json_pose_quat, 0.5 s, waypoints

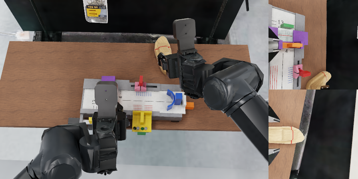R 612 -113 183, 69 19 -69, 25 -97 -1, 50. L 431 46 194, 72 3 -69, 4 -100 0, 14. Camera 144 -27 936, 42 2 -91, 5 -100 0
{"right": {"position": [0.612, -0.113, 0.183], "rotation": [0.054, -0.913, -0.116, -0.387], "gripper": 0.050}, "left": {"position": [0.431, 0.046, 0.194], "rotation": [0.008, -0.920, -0.019, -0.392], "gripper": 0.014}}

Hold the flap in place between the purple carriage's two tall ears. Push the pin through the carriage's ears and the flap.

{"right": {"position": [0.612, -0.112, 0.177], "rotation": [0.050, -0.916, -0.114, -0.382]}, "left": {"rotation": [0.007, -0.920, -0.019, -0.393], "gripper": 0.000}}
